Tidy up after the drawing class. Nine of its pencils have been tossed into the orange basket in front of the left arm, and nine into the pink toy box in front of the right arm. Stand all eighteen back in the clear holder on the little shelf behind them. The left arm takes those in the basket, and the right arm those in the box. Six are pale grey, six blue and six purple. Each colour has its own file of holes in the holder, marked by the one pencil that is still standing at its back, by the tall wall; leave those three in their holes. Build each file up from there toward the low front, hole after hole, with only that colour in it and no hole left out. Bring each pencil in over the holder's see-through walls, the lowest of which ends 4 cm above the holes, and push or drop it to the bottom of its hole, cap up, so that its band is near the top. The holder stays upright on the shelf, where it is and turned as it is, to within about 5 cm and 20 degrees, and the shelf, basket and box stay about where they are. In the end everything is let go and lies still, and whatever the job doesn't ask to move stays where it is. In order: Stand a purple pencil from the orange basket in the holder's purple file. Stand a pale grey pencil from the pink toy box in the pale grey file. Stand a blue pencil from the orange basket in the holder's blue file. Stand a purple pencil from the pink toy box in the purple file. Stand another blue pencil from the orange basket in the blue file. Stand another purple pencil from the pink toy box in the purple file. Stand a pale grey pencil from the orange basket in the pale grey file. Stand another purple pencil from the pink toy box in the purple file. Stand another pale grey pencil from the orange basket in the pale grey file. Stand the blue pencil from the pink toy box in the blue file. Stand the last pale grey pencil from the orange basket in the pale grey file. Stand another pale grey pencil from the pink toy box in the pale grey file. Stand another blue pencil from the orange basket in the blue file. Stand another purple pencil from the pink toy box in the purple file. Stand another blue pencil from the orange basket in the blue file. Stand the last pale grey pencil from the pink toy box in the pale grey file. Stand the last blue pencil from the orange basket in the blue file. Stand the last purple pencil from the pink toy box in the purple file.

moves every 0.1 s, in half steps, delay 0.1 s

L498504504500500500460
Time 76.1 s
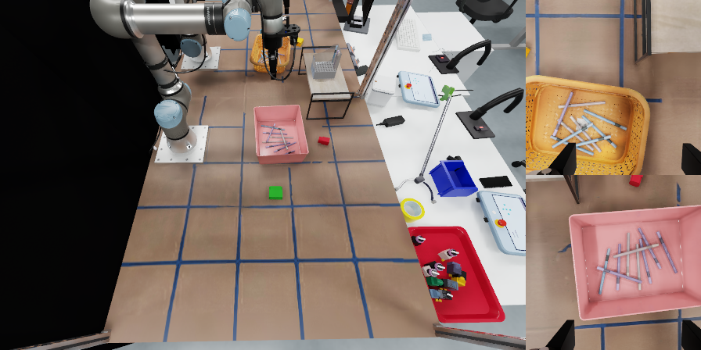C560 R515657462506599492497492400088 L534657594509600500501500400087

L496506508500502500460
L482522526498506496460
L471536546498510494490
L451564577496518488460
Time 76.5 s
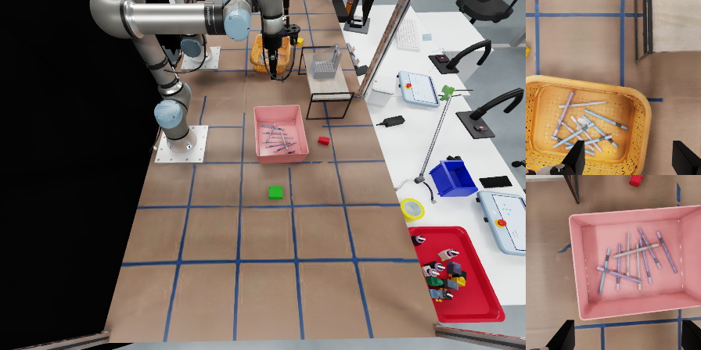C560 R515657462506599492497492400088 L533658595509600500500500400067

L435588601496526484460
L422612623494532480470
L414630635494536476470
L408644641496538474479
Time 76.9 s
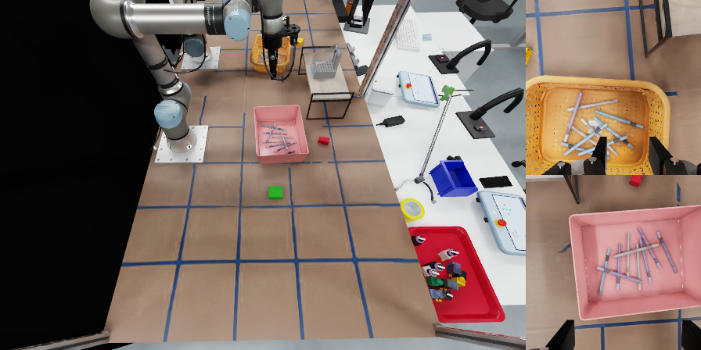C560 R515657462506599492497492400088 L526668606514599497491498400031

L408652641496538474494
L408660637498538472500
L412668633498538472500
L420674621500532476500
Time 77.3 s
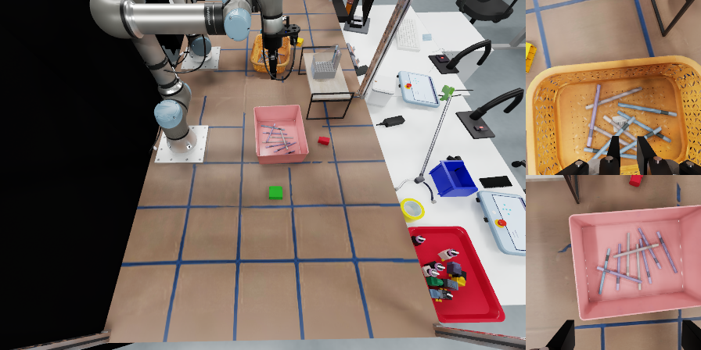C560 R515657462506599492497492400088 L515686624524597491475498403017

L427678609500526480500
L443664583500518486500
L457648561500510492500
L470612536500506496500
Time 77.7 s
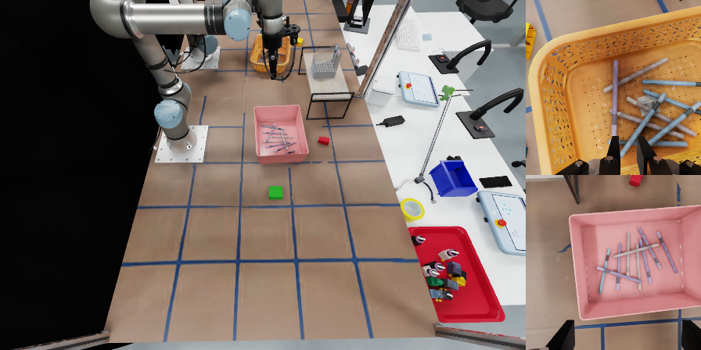C560 R515657462506599492497492400088 L507707637531594488464500407017

L482578520
L490548510
L496526506
L498514502
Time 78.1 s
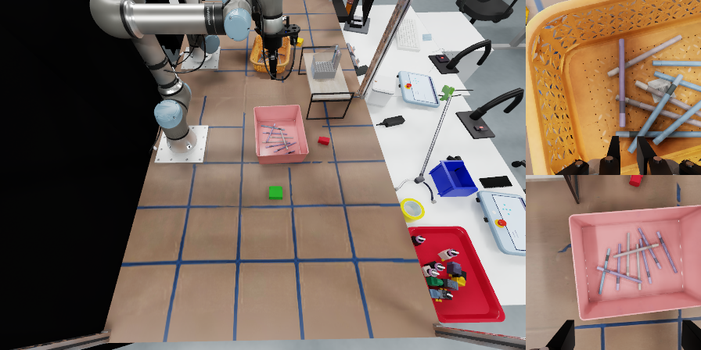C560 R515657462506599492497492400088 L504718641532594487462500408017

L498506502
hold
hold
hold
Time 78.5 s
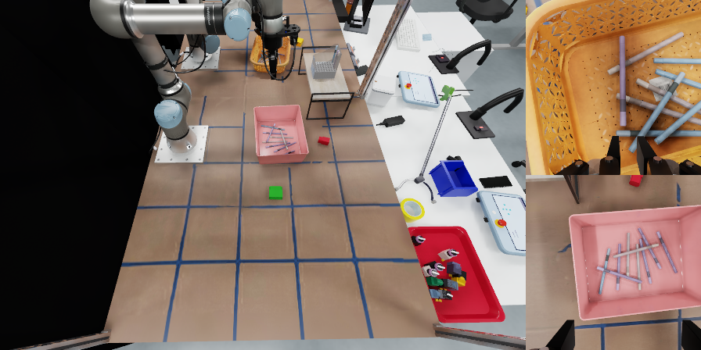C560 R515657462506599492497492400088 L504719641532594487462500408017

hold
L502504500
L504506498
L510524496
L516542492
L522564488
L528584486
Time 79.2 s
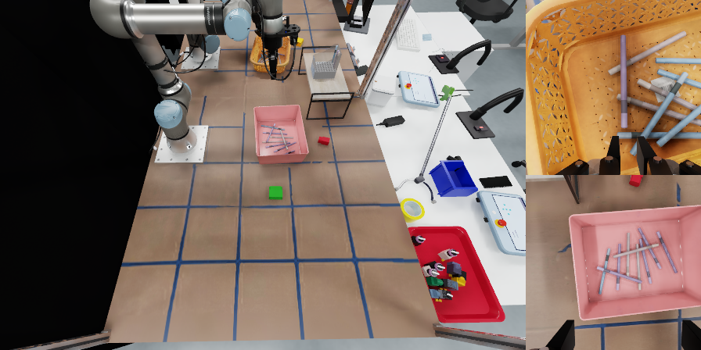C560 R515657462506599492497492400088 L505722641532594487462500408017

L530588486
L528586486
L522568488
L516550490
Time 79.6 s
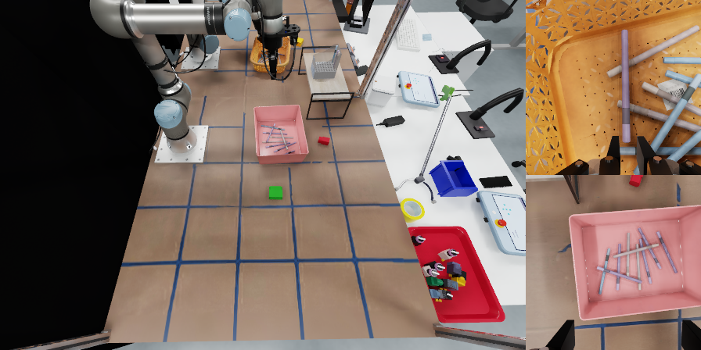C560 R515657462506599492497492400088 L508732639532594487462500408017

L510532494
L506518496
L502510498
L502504498
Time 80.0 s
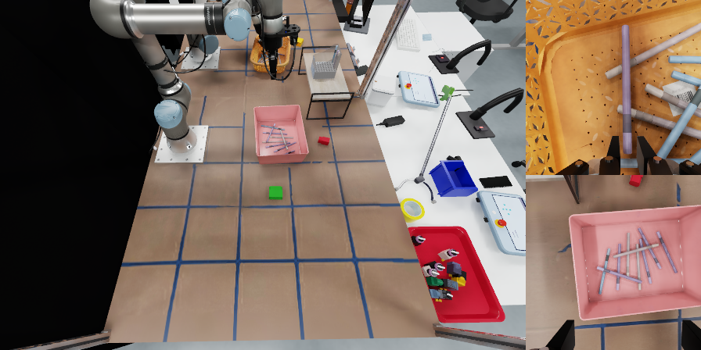C560 R515657462506599492497492400088 L510736638532594487462500408017

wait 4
L502500500
L502502500
hold
L502504500
L502504500
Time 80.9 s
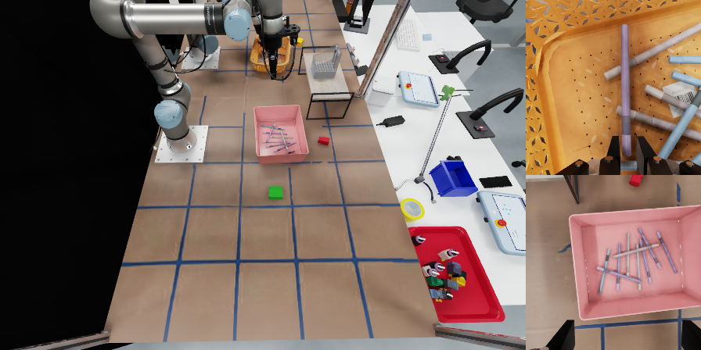C560 R515657462506599492497492400088 L510737638532594487462500408017

L502506498
L502506498
L502508498
L502508500
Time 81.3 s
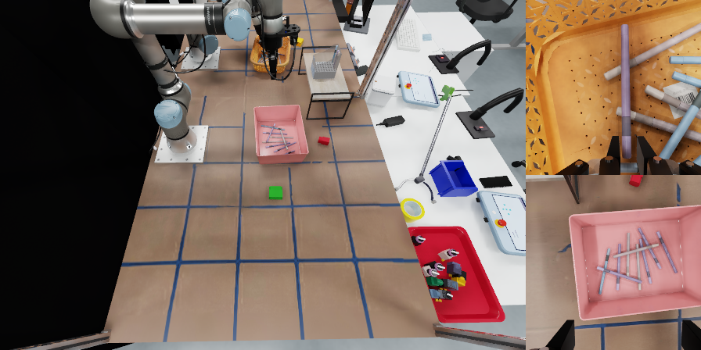C560 R515657462506599492497492400088 L510738638532594487462500408017

L502506500
L502506500
L502506500
L502506500
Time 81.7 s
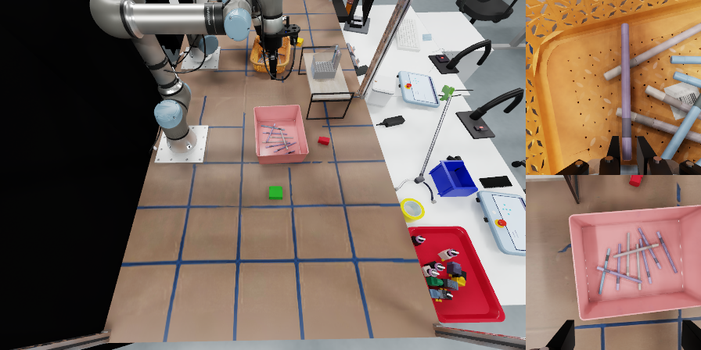C560 R515657462506599492497492400088 L511738638532594487462500408017

L502504500
hold
hold
hold
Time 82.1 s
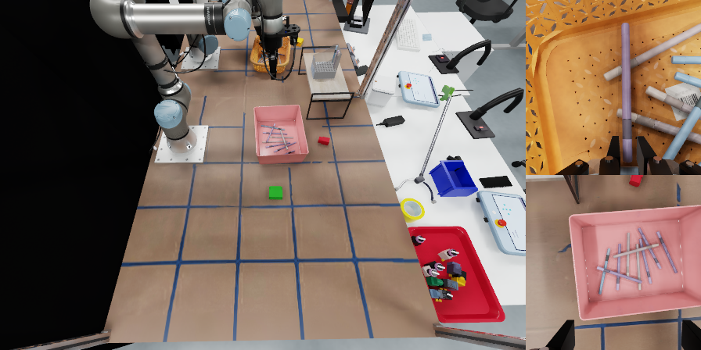C560 R515657462506599492497492400088 L511739638532594487462500408017

hold
R500502498500500500460 L500500500500498500482
R502504496500498500460 L498500500500498500482
R506510490502490502460 L498500500500498500482
R508516484502482502490
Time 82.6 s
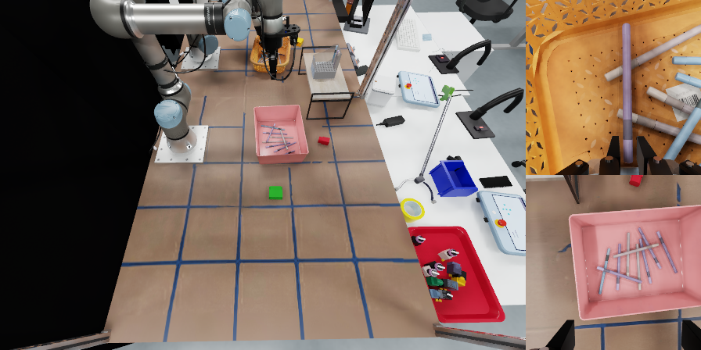C560 R515657461506599492497492400084 L511739638532594487462500407012

R514526474506468504460 L498496498500500500493
R518536466508458506460 L498488498500500500493
R521544458510448506467 L500458498500500500493
R525550454510440508470 L500426500
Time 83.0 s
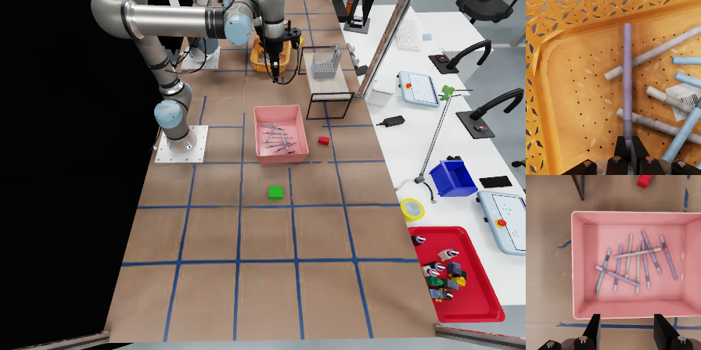C560 R516660459505600494509494401046 L511739638532594487463500407007

R527554452512436506473 L508374492
R527556450512434506484 L516332482498498500493
R527558450514432504500 L531302460488486500493
R527560448514432504500 L545282439480472500493
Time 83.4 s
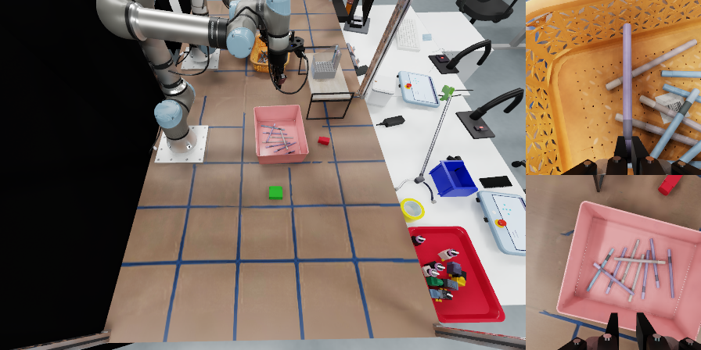C560 R519666453503600500534499406018 L512726637532594487463500407007

R525560450514432502500 L559282417462450501493
R525560450514432502500 L571288401448432503493
R525560450516432500500 L578304389432416507493
R525560450516432498500 L584316383420406511493
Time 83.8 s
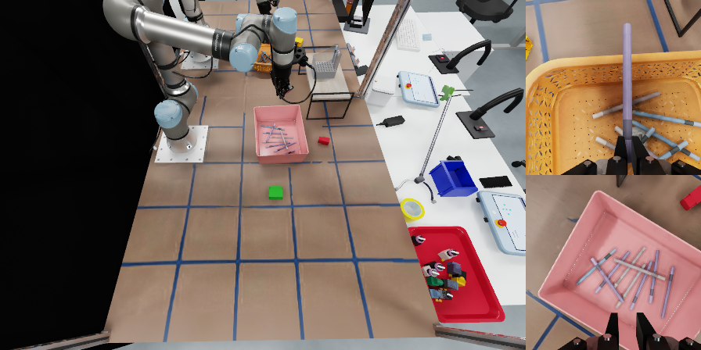C560 R522673447501600507559505420018 L518701628535592481481487403007

R525562450516432498500 L588330375412400519493
R525562452516432496500 L592340371406398523493
R525564452516432496500 L596350367402400531493
R525564454518432494500 L600360363398402535493
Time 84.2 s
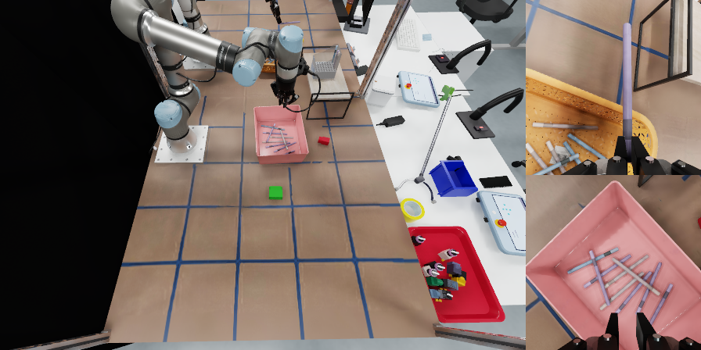C560 R525681441499599513580509440018 L529680614540584465521454414007

R523564454518432494500 L604368359397406543493
R523564454518434492500 L606374355395410547493
R523566456518434492500 L610380350395414553493
R523566456518434490500 L612386348393420557493
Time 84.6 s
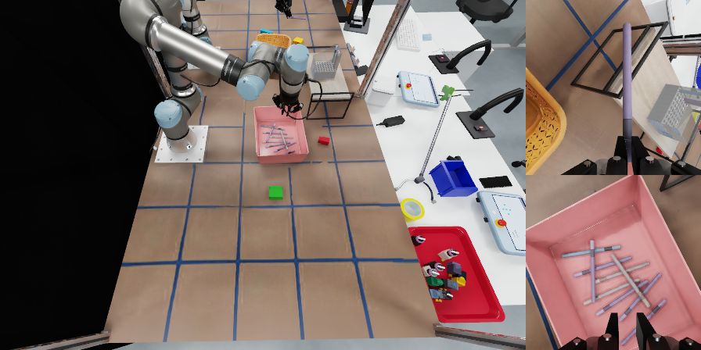C560 R528688436496598520593510466018 L541664597545573448559432456007

R523566456520434488500 L614394344391424564493
R523566456520434488500 L616398340389430568493
R523570458520438488500 L622404334389436574493
R523574458518440486500 L626406326387440578493
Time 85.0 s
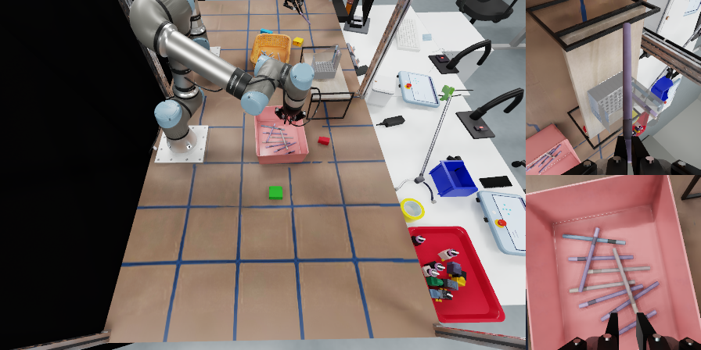C560 R531696431494596526599508493018 L554652580549559435580440506007

R523582458516448488500 L635412314393448575493
R523590458514456488500 L645416300399456573493
R521594460510470492500 L653426288417466561493
R520596464506480494500 L659436278433476551493
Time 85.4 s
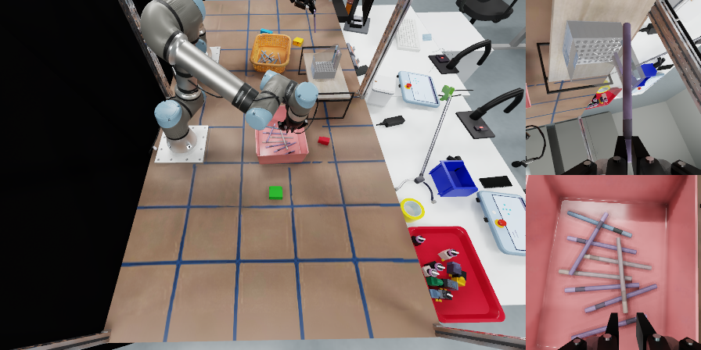C560 R533706426493595532599502516018 L568643562550544426587472541007

R514590474504488498500 L645452294452484535493
R510580482502494498500 L626470318470490522493
R506560488 L588484369484496512493
R502542494 L559492411492498506493
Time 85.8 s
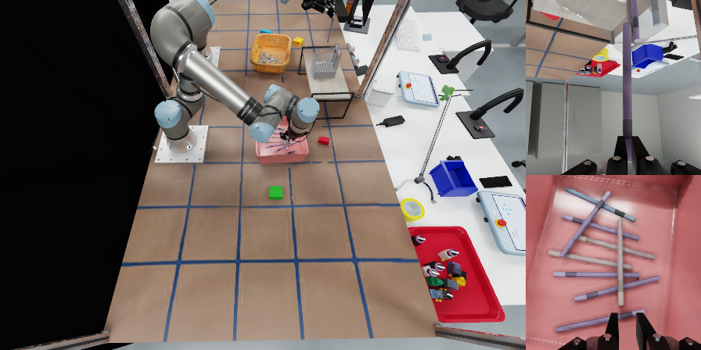C560 R535717422492594533597500523018 L586636538549536421585497552007

R500526496 L535496448
R500514498 L520498472
R500508498 L510500486
L506500494
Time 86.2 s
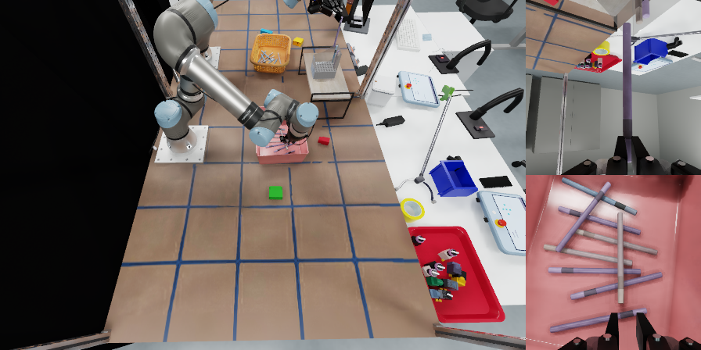C560 R535720422492594533597500523018 L591636530549535420585500553007

L504500498
L502500498
hold
hold
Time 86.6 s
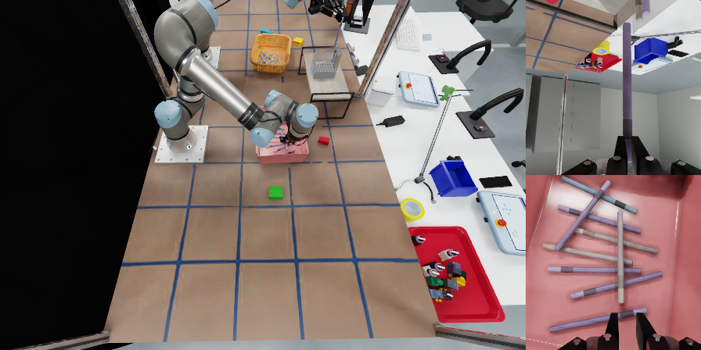C560 R535721421492594533597500523018 L592636530549534420585500553007

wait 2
R500500502 L498504502
R500502502 L498506502
R498514506 L496524504
R496526510 L492540504
R494546516 L498570506
R492560522 L504596506
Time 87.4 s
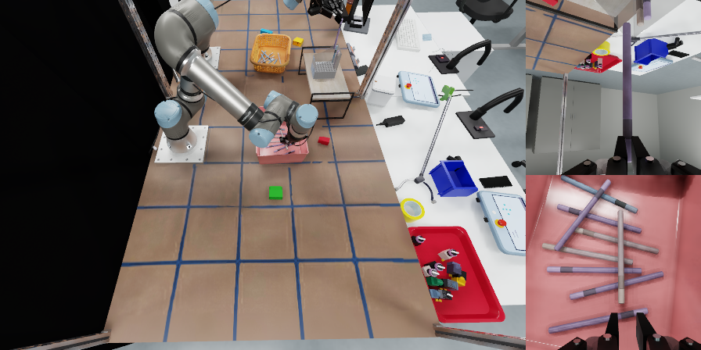C560 R535722422492594533597500523018 L592638530549534420585500552007

R492572526 L516614506
R492580530 L524624506
R492574528 L524616504
R492566526 L520604504
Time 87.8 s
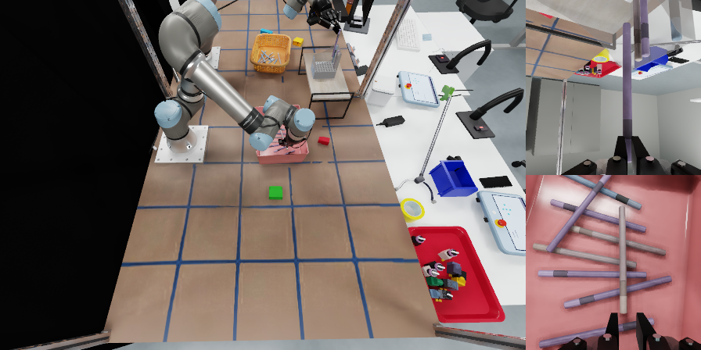C560 R534730424492594533597500523018 L593650530549535420585500552007

R494550520 L512578504
R496534514 L506556504
R498520508 L504534502
R500512506 L502520502
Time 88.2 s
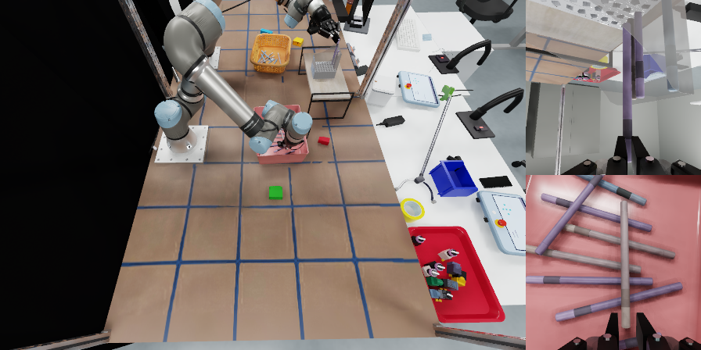C560 R534737427492594533597500523018 L595660530549535420585500552007

R500506504 L500510502
R500504502 L500506502
L500504502
hold
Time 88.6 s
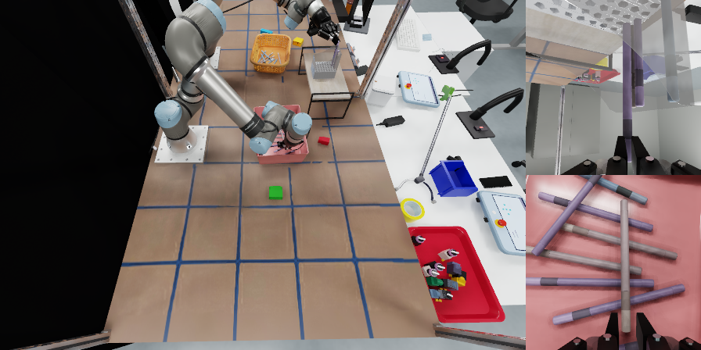C560 R534738427492594533597500523018 L595662530549534420585500552007

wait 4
L500500500
R500500500 L500502500
R500502500 L500504500
R500502502 L500506500
R500504502 L500506500
R500506502 L500508500
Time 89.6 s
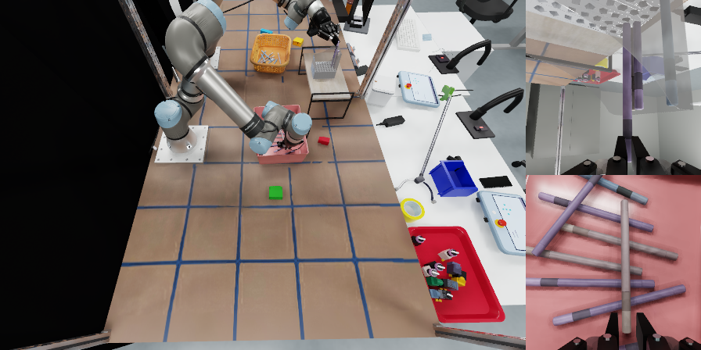C560 R533738427492594533597500523018 L595663530549535420585500552007

R500506502 L500506500
R500508504 L500508500
R498508504 L500508500
R498508504 L500508500
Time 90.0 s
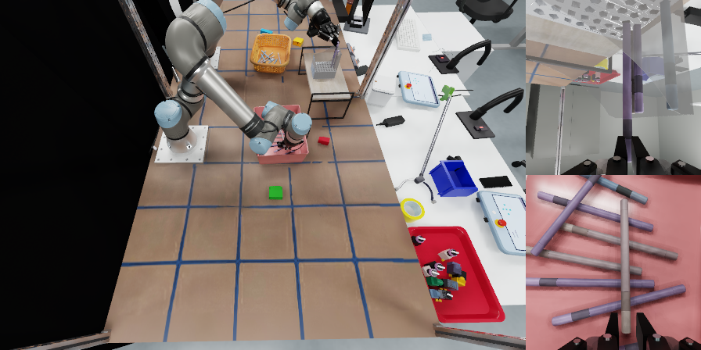C560 R534739427492594533597500523018 L595664530549535420585500552007

R498508504 L500508500
R500510504 L500508500
R500510504 L500508500
R500510504 L500508500
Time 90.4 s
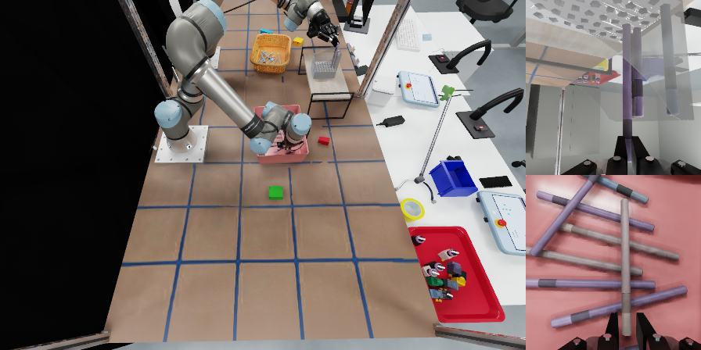C560 R533739428492594533597500523018 L595665530549535420585500552007

R500508502 L500506500
R498506502 L500504500
R498504502
R498504502
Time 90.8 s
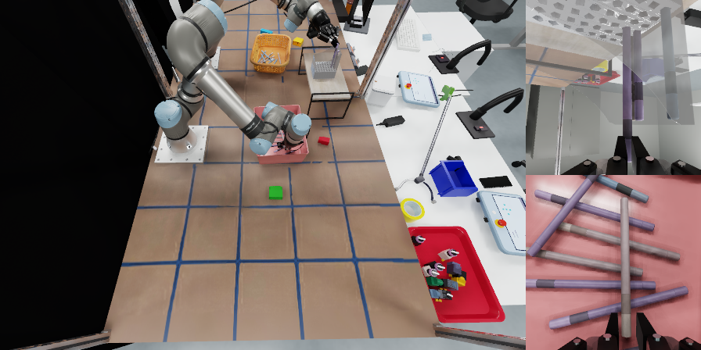C560 R533740428492594533597500523018 L595665530549535420585500552007

hold
hold
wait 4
R502498500500500500482 L500500500500500500514
R502498500500500500482 L500500500500500500510
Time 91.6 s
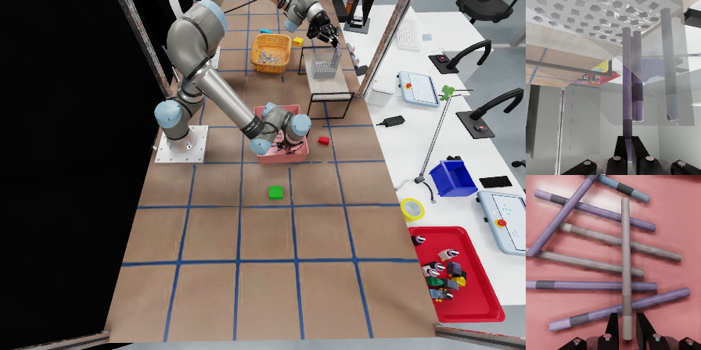C560 R533740428492594533597500523018 L595666530549535420585500552007

R500498500500500500482 L500500500500500500510
L500500500500500500510
R500494498500500500490 L498498502
R500488498500500500493 L496496506
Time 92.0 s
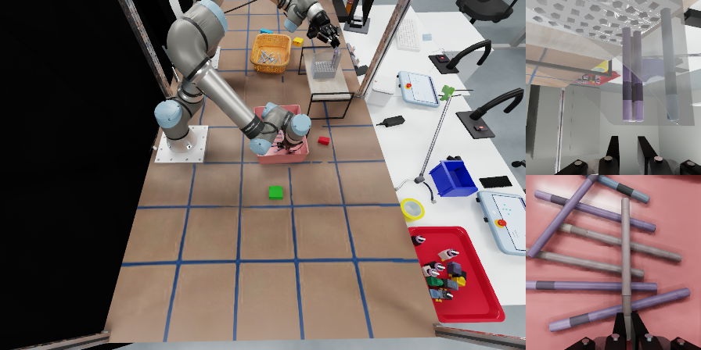C560 R533740428492594533597500523007 L595666530549535420585500552017

R502456498500500500493 L484486522
R502424498500500500493 L475474538
R508372508500498498493 L449466569
R512330518502496496493 L429464593504500502500
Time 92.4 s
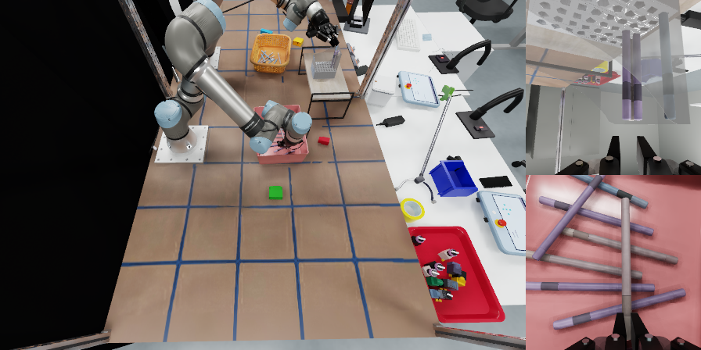C560 R533736428492594533597500523007 L594665533549535420585500552017

R527298542508480486493 L406474613512500508500
R537280561516466476493 L390488626522500514500
R547282581523442458493 L380506628536500522500
R555288595531422442493 L376520628548500529500
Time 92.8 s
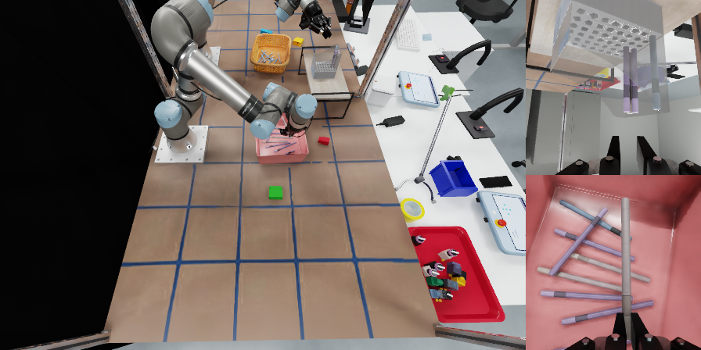C560 R536714432494593536595495529007 L584662545548540422585500553017

R561304605533408426493 L374536624561500537500
R566316611535398414493 L374546622569500543500
R570328619531394404493 L372554618575502547500
R574336623529394396493 L372560616577502549500
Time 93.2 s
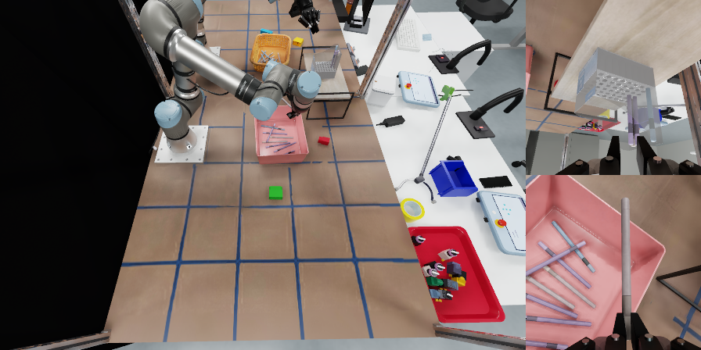C560 R544690444504588548574465558007 L570666560541563434585500553017

R576346629522398390493 L374564614577502549500
R580352633520402384493 L376568612579502549500
R584358639514406378493 L378572610579502549500
R586364643510410374493 L381576608579502549500
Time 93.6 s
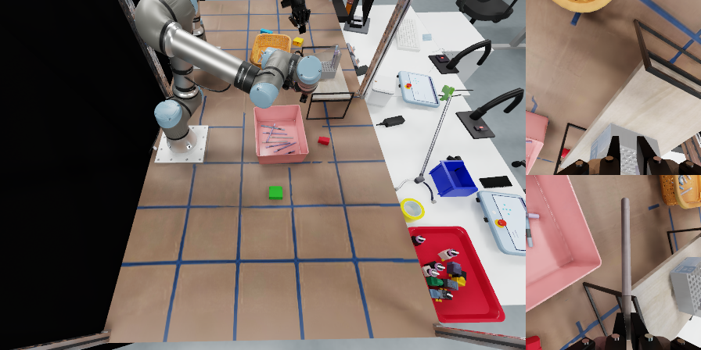C560 R553672460517576562521435573007 L555674574525587458585501553017

R588370647504416368493 L383582606579502549500
R588376651502422366493 L387584604579502549500
R592386655496430364493 L391592600577502547500
R592394661494434362493 L395600597575502547500
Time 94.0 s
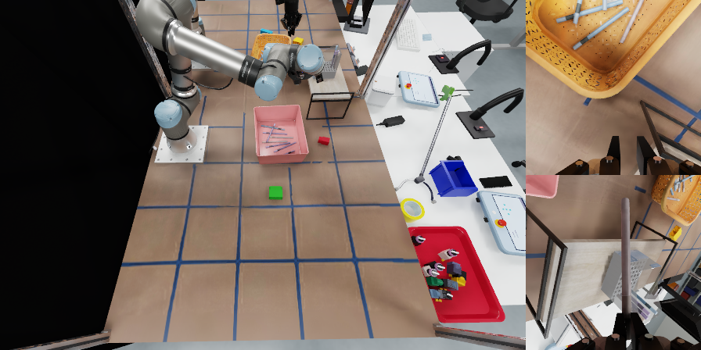C560 R564656477530561573459439568007 L541685587505599489585501553017

R598402671490444368493 L401610593567502541500
R603406683490452376493 L403620591561500537500
R609418691491466400493 L413630581544500527500
R611430698493476424493 L421638573532500520500
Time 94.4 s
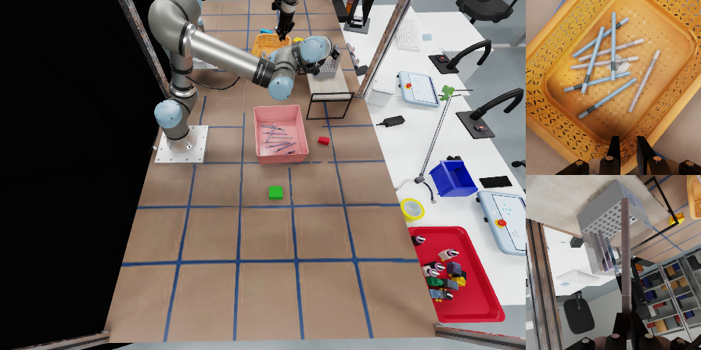C560 R575645494540545580422470555007 L530696597489598515585501553017

R601450681495486452493 L439628557520500512500
R590468661498492472493 L453618545512500506500
R566482619498496486493 L470588532506500502500
R547492583500498492493 L482562520
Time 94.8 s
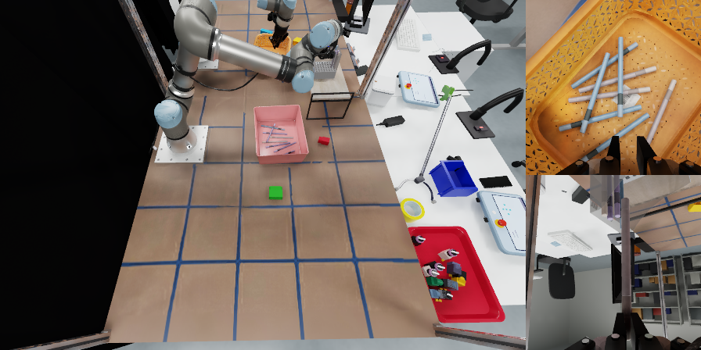C560 R589637519544535583412497547007 L521714606481594528585501553017

R529496550 L490538512
R516500528 L494520506
R508500514 L498510504
R504500506 L498504502
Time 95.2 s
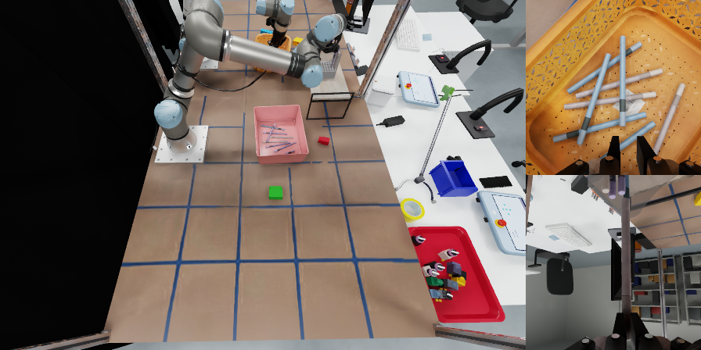C560 R594636527544534583412499547007 L519719608481594528585501553017

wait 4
R500504500 L500502502
R500508500 L500504502
R500526496 L498514504
R502542494 L496526508
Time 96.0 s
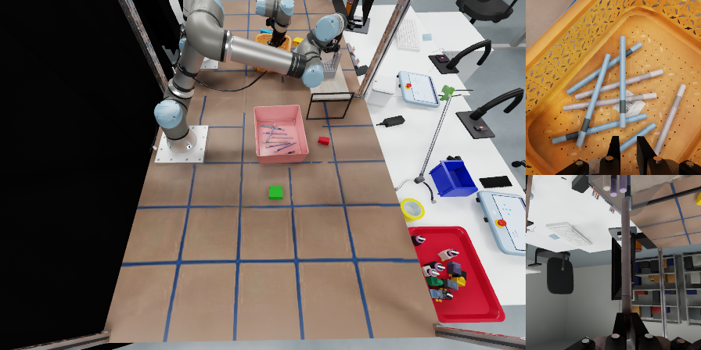C560 R594636527544534583412500547007 L519720608482594529585500553017

R504572494 L492544512
R506596494 L488558518
R508614498 L486570522
R510626502 L484576524
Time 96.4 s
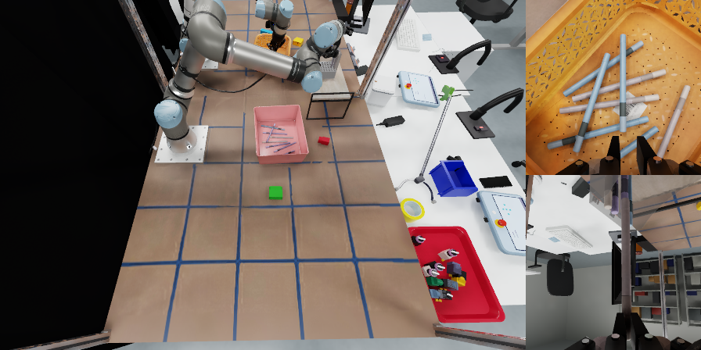C560 R594644527544534583412500547007 L518724609482594529585500553017

R508618502 L486572522
R506606502 L486564518
R502580502 L490548514
R500556502 L492534510
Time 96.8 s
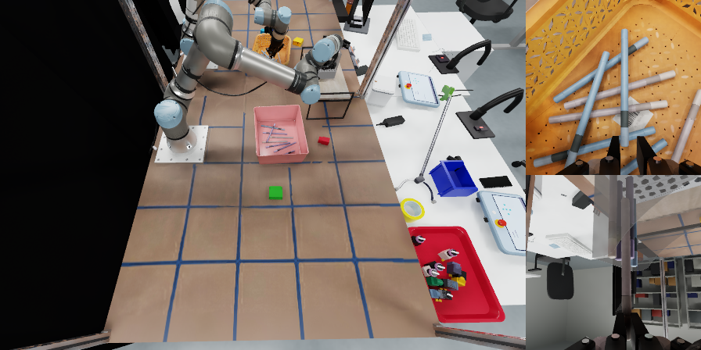C560 R596658527544534583412500547007 L517733612482594529585500553017

R500534500 L496520506
R500520500 L498510502
R500512500 L500506500
R498506500
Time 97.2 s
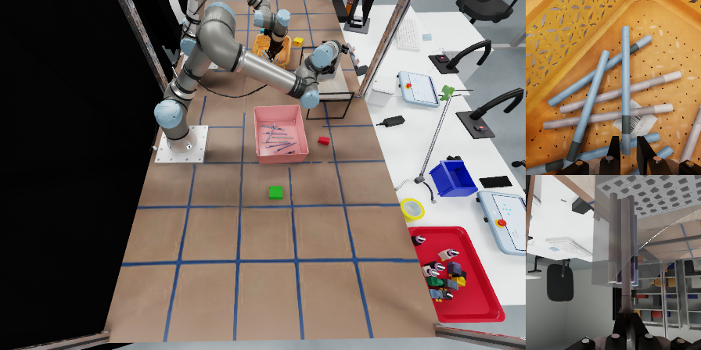C560 R596663527544534583412500547007 L516736613482594529585500553017

R498504500
hold
hold
hold
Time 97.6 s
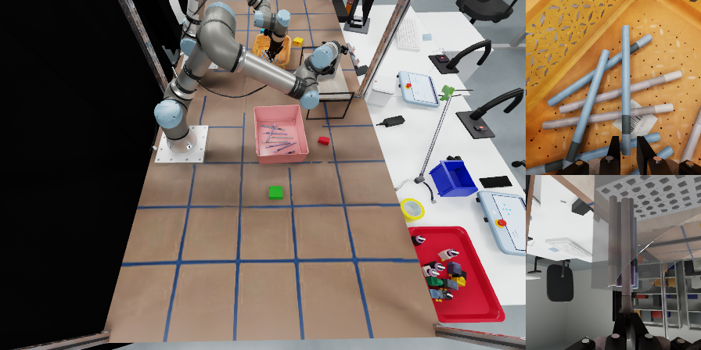C560 R596663527544534583412500547007 L516736613481594529585500553017

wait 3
R502500500 L500500500
R502502498 L498502500
hold
R502504498 L498504502
R502506498 L498506502
R502508498 L498506502
R502508498 L498506502
R502508498 L498506502
